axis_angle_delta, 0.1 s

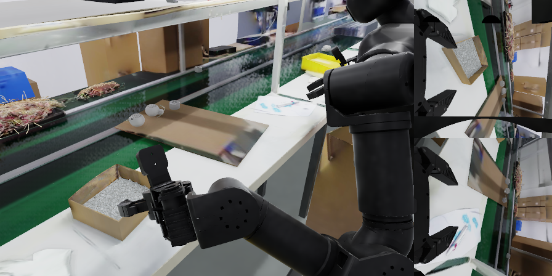R 367 -443 118, 73 32 -60, 37 -93 -4, 108. L 378 449 122, 77 -31 -56, -37 -93 2, 108. Camera -88 802 610, 55 -67 -49, -78 -63 0

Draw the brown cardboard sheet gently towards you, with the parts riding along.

right position: 0.5 0.3 0.0
left position: 0.3 -0.1 0.2; rotation: -0.44 0.88 -0.17 2.1
